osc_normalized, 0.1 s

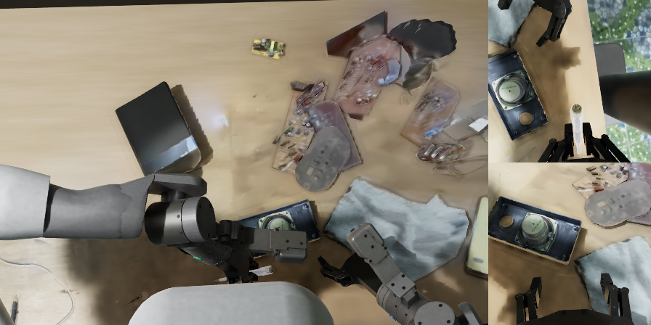R 214 -173 77, 56 43 -71, 60 -80 0, 72. L 173 -13 157, -22 -38 -90, -98 8 20, 12. Camera 112 3 1172, 24 -1 -97, -3 -100 0

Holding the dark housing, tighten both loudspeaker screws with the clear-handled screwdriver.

[0.000, 0.000, 0.000, 0.000, 0.000, 0.000, -1.00, -0.014, 0.077, -0.044, 0.096, -0.008, 0.042, 1.00]
